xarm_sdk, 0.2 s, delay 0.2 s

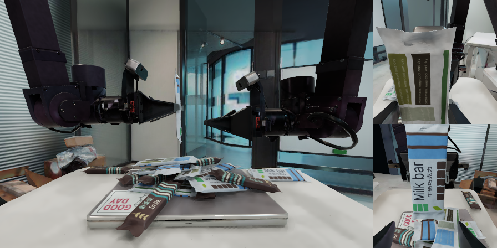R 322 -59 164, 1 100 -1, 100 -1 -2, 63. L 323 18 195, 1 -100 4, -100 -1 1, 49. Camera -34 -11 181, 100 1 -5, 1 -100 0
right.set_servo_cartesian([321.6, -59.0, 164.0, -103.1, -88.6, 12.5])
right.set_gripper_position(608)
left.set_servo_cartesian([322.6, 18.3, 195.0, 14.7, -87.6, 75.6])
left.set_gripper_position(477)

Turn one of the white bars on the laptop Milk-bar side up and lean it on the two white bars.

right.set_servo_cartesian([322.8, -24.3, 167.8, -136.3, -88.1, 47.1])
right.set_gripper_position(596)
left.set_servo_cartesian([322.8, 18.3, 195.0, 18.3, -87.6, 72.1])
left.set_gripper_position(66)
